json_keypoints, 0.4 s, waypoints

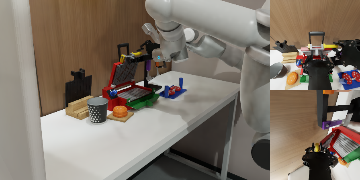R 652 -54 228, 88 26 -40, -41 -1 -91, 26. L 626 33 209, 95 0 -30, 0 -100 0, 31. Camera -152 909 467, 62 -71 -32, -75 -66 0
{"right": {"points": [545.9, -85.0, 275.8, 661.0, -54.1, 249.0, 642.3, -54.6, 207.2]}, "left": {"points": [511.4, 33.2, 245.4, 625.7, 7.1, 209.2, 625.9, 58.6, 209.1]}}

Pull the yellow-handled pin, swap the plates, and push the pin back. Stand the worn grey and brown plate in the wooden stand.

{"right": {"points": [545.9, -85.0, 275.7, 655.7, -54.2, 237.2, 647.6, -54.5, 218.9]}, "left": {"points": [512.0, 33.6, 245.4, 626.4, 23.5, 209.2, 626.4, 43.5, 209.2]}}
